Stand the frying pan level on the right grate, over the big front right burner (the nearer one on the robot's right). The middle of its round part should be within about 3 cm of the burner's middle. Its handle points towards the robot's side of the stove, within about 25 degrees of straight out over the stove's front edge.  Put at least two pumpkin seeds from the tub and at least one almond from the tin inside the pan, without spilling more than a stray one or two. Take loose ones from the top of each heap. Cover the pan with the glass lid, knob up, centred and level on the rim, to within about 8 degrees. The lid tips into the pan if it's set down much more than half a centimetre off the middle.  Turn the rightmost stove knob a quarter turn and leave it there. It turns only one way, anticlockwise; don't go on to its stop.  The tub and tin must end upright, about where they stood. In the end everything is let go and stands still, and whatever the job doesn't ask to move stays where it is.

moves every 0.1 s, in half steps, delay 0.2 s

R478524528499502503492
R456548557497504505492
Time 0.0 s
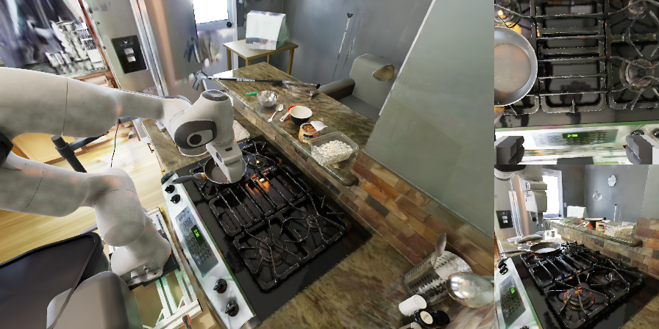C544 R481649388500600499551499414078e383561329

R435572583496508508500
R423588597496508508500
R421596598497510509500
R420596596497510509500
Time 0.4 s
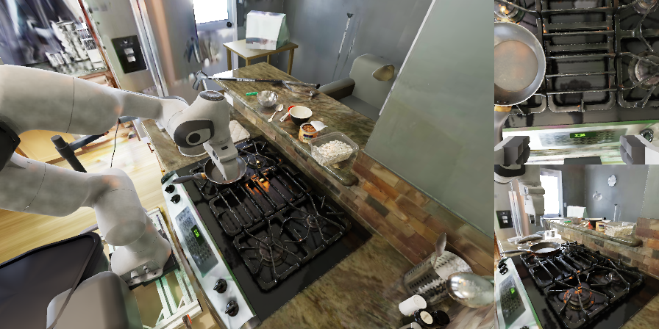C544 R474655397498600498549499413069e385560331

R424594595497512509500
R424594595495512510500
R424594597496512512500
R423594597496510512500
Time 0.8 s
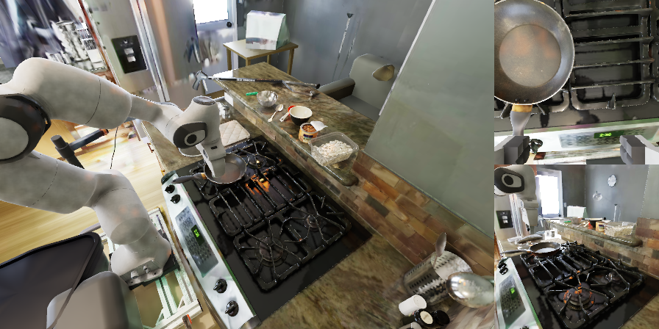C544 R462667411495600497546499411069e394557338

R424592601496510512500
R425592605496512512500
R448568578497510511500
R468546551499508509500
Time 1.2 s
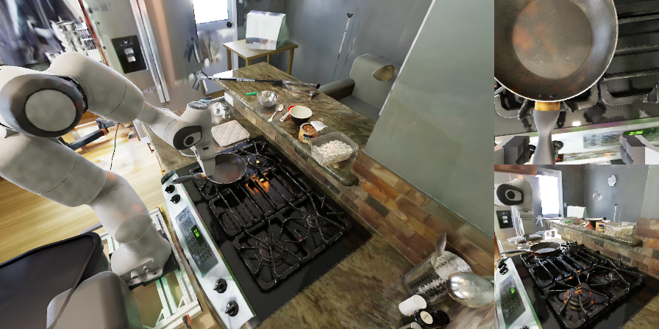C544 R453678422492600495543499410069e402555347

R488524527500506506500
R497510516501506504500
R497504509
R496504508
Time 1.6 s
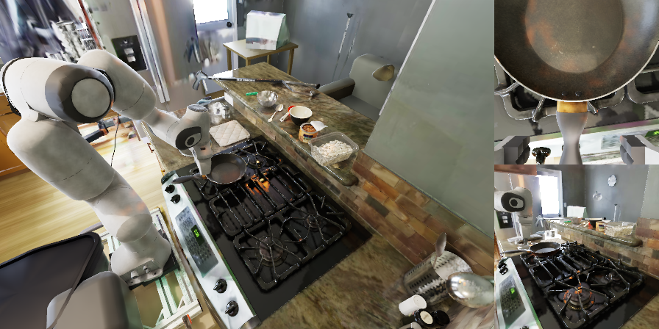C544 R448685429488599494542499409069e410555356

R496506506
R495506504
R497504503
R497502503
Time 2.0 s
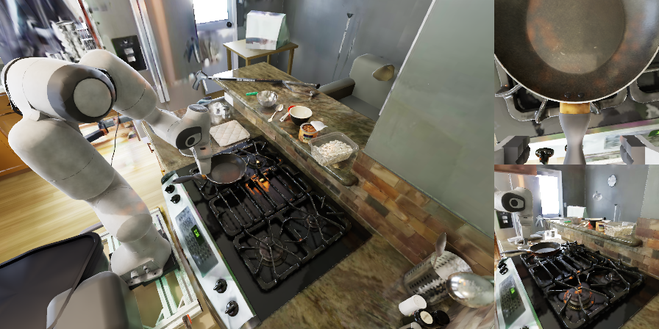C544 R448685430488599495540500408069e410555356

hold
hold
hold
hold
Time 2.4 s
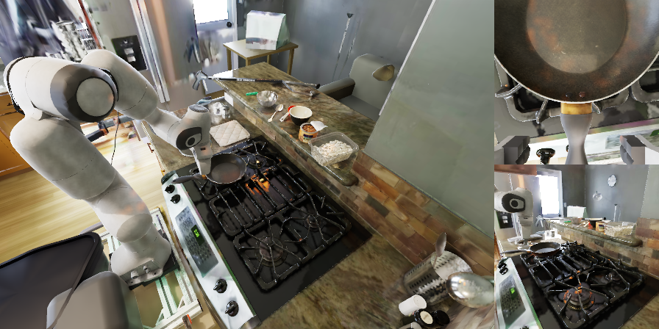C544 R447685430487599495539500408069e411555357

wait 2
R499524498
R499548496
R498562494
R497568492
R499562492
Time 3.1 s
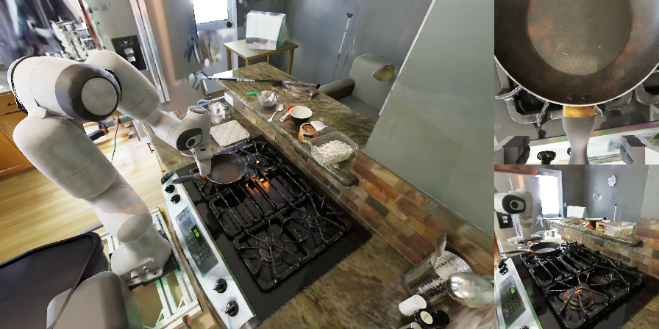C544 R447689431487599496539501408069e413556360

R500554494
R502548493
R504544492497496497500
R504530492497496497500
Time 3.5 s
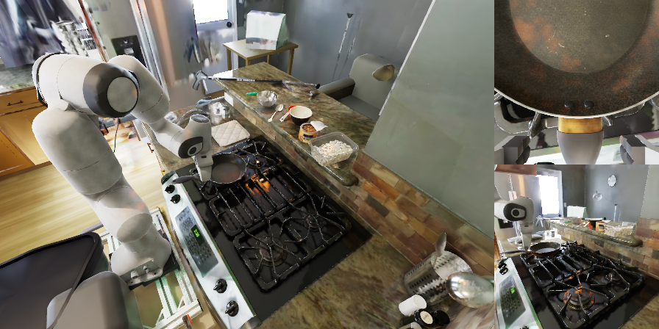C544 R447697431486599496538502408069e419557366

R506518494
R506508494
R509502495
R509500495
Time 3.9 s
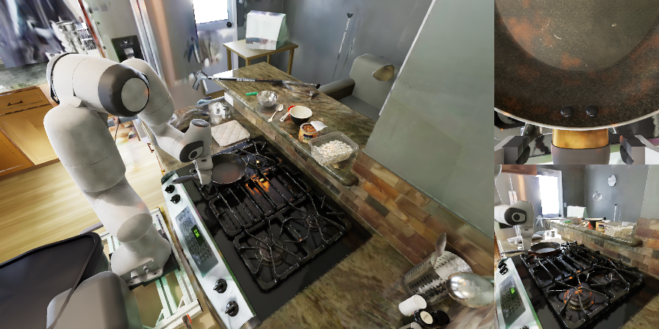C544 R446701430486599495539501408069e422559369

R509500495
R509500495
R509500495
R507500496
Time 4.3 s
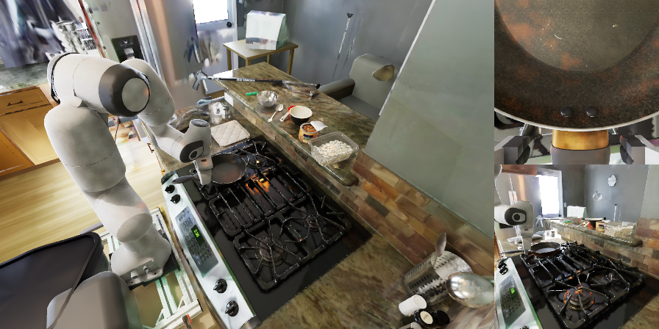C544 R446701430487599495540500408069e422559369

R505500496
hold
hold
hold
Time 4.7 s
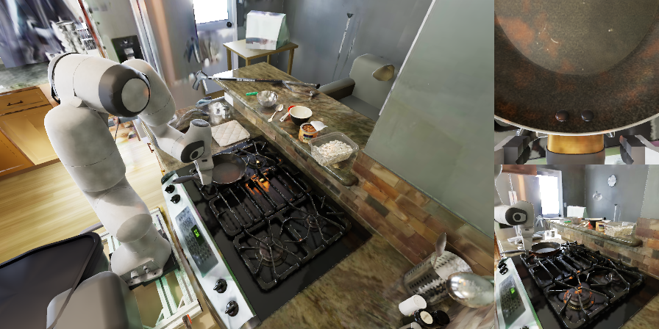C544 R447701430488599494540500408069e423559369

hold
R498500501498500501460
R498500501498500501460
R498500501498500501460
R498500501500500500463
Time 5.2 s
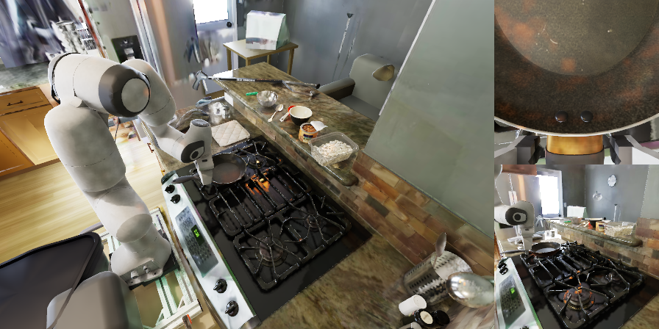C544 R447701430488599494540500408045e423559369

R498500501501500502463
R498500501501500502463
R498476501
R498450501
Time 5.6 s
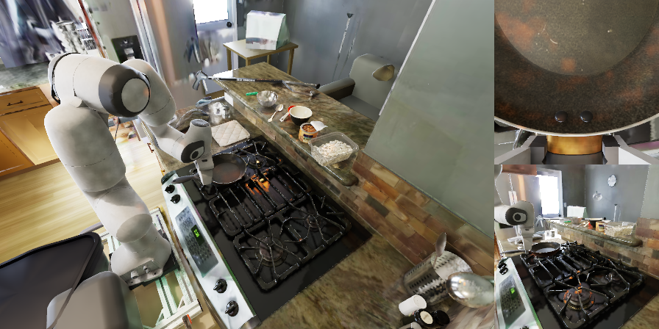C544 R447701430488599494540500408037e422558368

R505432490
R514416479
R536422444
R557436410
R569452378506500498490
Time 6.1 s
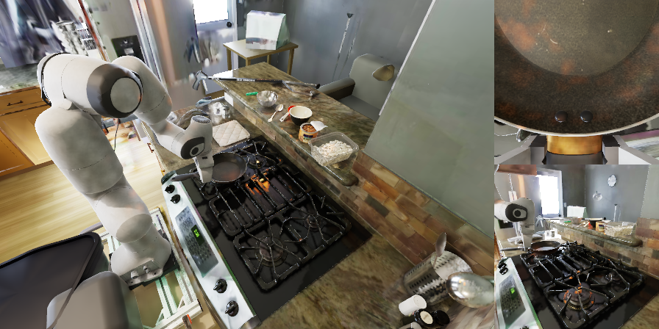C544 R449694428486599492539498408037e418557363

R574464360
R574470355
R573470356505498496490
R571472359505496496490
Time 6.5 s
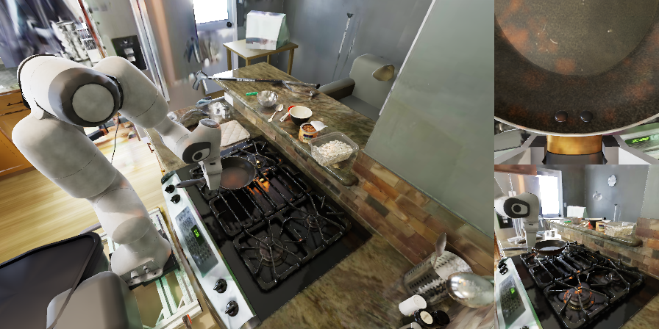C544 R461691409485599493537499407037e413555355

R570474361505496496490
R568476362505496496490
R568478362503496497490
R566482362503496497490
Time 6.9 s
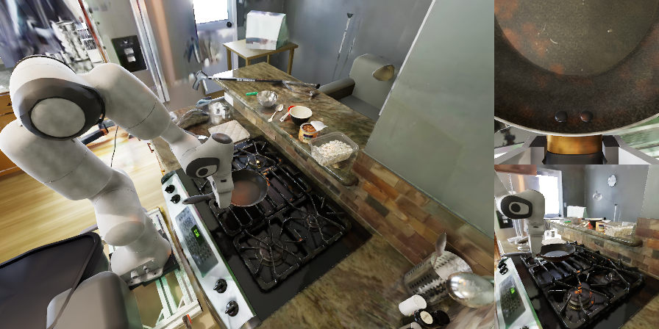C544 R472690388485599493536499407037e411555349

R567484364503496497490
R567486364505496496490
R572490367505496496490
R575494370503496497490
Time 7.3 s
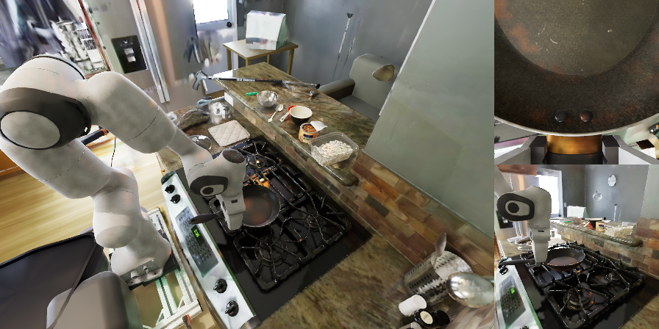C544 R482690366485599493535499406037e412555345

R578498373503496497490
R567510398501494497490
R558520422501494497490
R542534456501494496490
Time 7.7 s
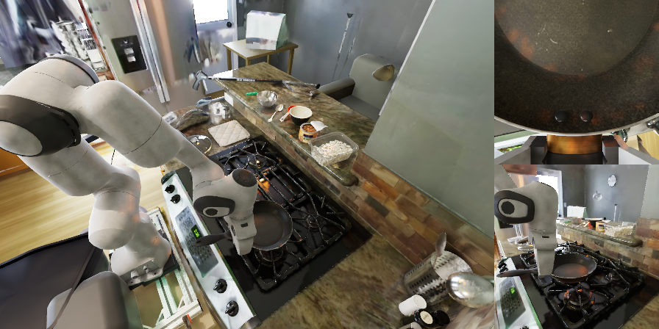C544 R490689349485599495534500406037e415555344

R530542482501492496490
R522540495501492496490
R517534501501494497490
R517524501503494495490
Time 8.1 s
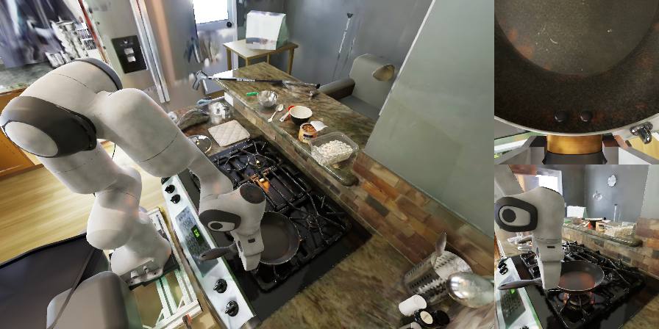C544 R494695341485599494534500406037e424556344

R520518502503494495490
R518514504503496495490
R518512504503496495490
R514508504503496497490
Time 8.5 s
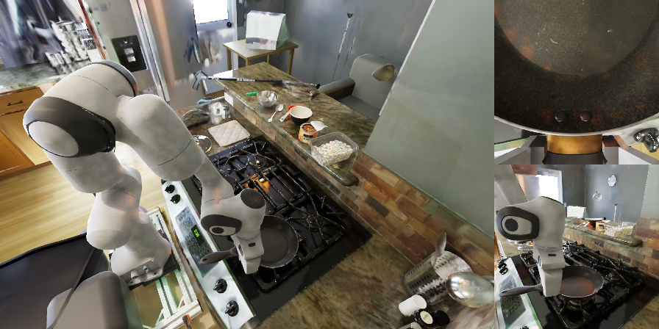C544 R494700340485599493535499406037e430557345

R510506505
R510504505
R510504505
R510504505
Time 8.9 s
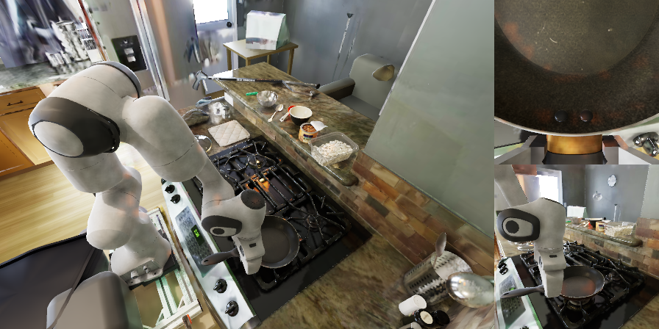C544 R495700340486599493536499407037e432558345

R510504505
R508504506
R506502506
R504500505
R500500506
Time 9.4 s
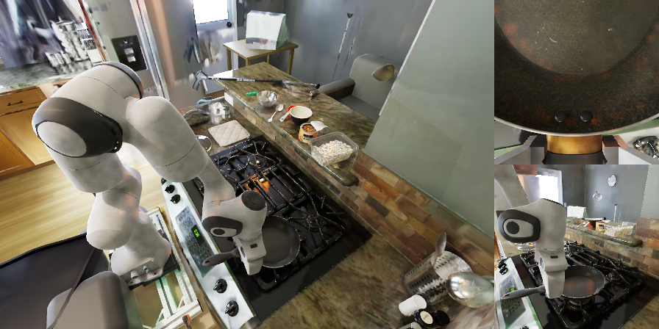C544 R496701340486599494537499407037e433558346

R499500504
hold
hold
hold
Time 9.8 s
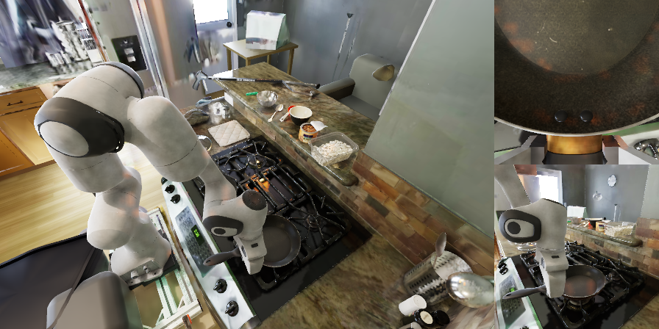C544 R496701341487599494537500407037e433558346

hold
R497500499500500500526
R497500499500500500526
R497500499500500500525
R497500499500500500507
hold
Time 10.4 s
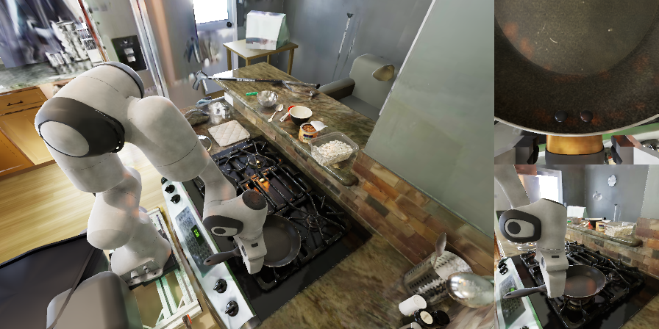C544 R497701341487599494537500407064e433558346

hold
hold
hold
hold
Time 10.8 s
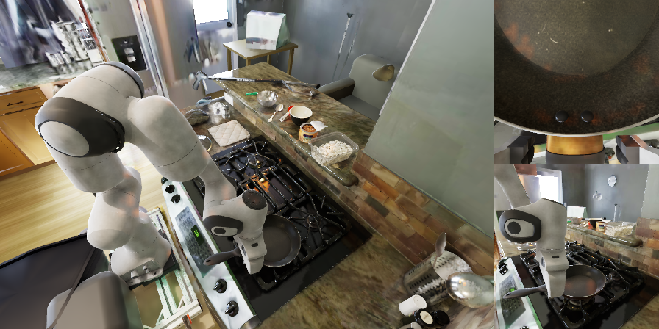C544 R496701341487599494537500407063e431557345

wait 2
R498460501
R500420500
R504386507
R508362512499496498500
R533366544501488496500
R554382573501482496500
R574402604501474496500
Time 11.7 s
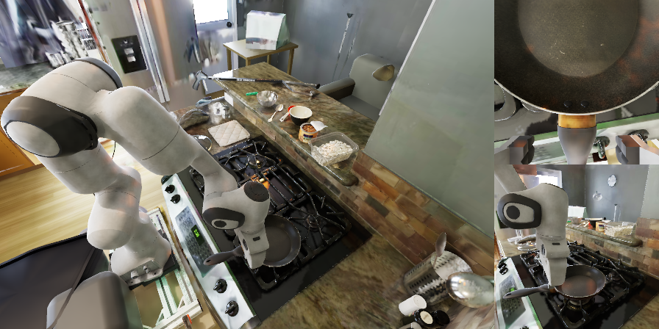C544 R499687343488599496538501407063e421556344

R589418622501472497500
R600428629502470499500
R606432629501470502500
R612438627501470502500
